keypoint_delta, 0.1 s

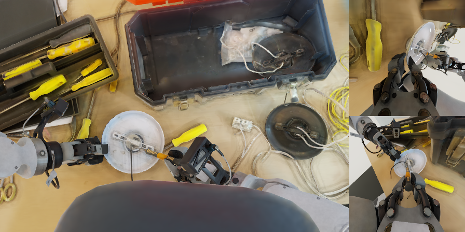R -11 934 64, -84 36 41, 53 32 79, 13. L -163 976 88, 72 68 16, 66 -73 15, 5. Camera 1027, 0 99 17, 100 0 0

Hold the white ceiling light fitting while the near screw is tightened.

R501499500508504510494496489 L500500500497504499504496501
